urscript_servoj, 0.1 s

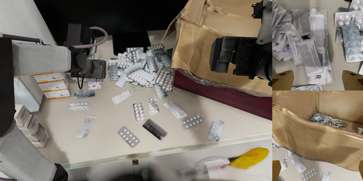R joints 23 51 64 -48 19 13, 269 -173 309, 84 2 -55, 1 -100 -1, 94. L joints -1 94 53 -12 -9 -5, 408 249 83, 61 14 -78, 14 -99 -7, 60. Camera -57 -6 573, 62 12 -78, 14 -99 -5
servoj([0.4045, 0.8942, 1.1205, -0.8410, 0.3249, 0.2256]) # right
rq_move(0) # right
servoj([-0.0212, 1.6372, 0.9241, -0.2036, -0.1488, -0.0813]) # left
rq_move(93) # left

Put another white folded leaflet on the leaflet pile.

servoj([-0.0340, 1.4886, 0.8016, -0.2485, -0.1003, -0.0532]) # left
